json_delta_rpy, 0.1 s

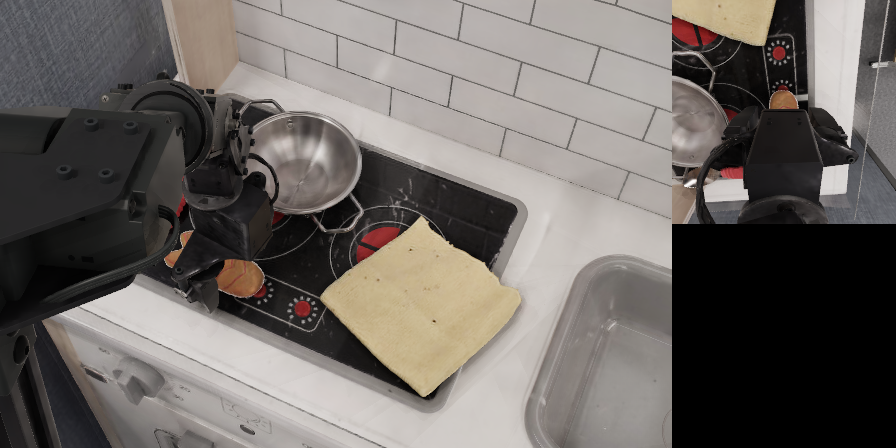R 269 105 19, 0 0 -100, -100 6 0, 56. Camera -4 -128 598, 49 26 -83, 46 -89 0

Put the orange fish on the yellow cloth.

{}
